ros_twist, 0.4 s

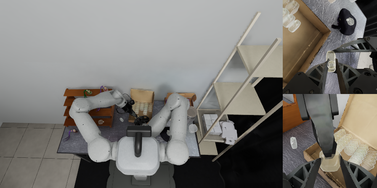R 343 36 136, 73 35 -59, 55 -81 20, 35. L 354 46 143, -30 -60 -74, -72 -37 59, 15. Camera -170 -35 1308, 54 3 -84, 3 -100 -2

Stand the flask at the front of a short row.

right_twist: {linear: {x: 0.000, y: 0.000, z: 0.000}, angular: {x: 0.00, y: 0.00, z: 0.00}}
right_gripper: {position: 0.052}
left_twist: {linear: {x: 0.000, y: 0.000, z: 0.000}, angular: {x: 0.00, y: 0.00, z: 0.00}}
left_gripper: {position: 0.005}
